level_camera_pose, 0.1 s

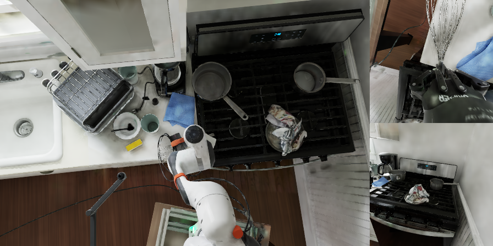R 55 1306 134, 5 100 2, -40 0 92, 15. Camera 1350, 0 98 17, 100 0 0
R514826283505600502460500592015

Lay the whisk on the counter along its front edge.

R514824283505600503461500592000
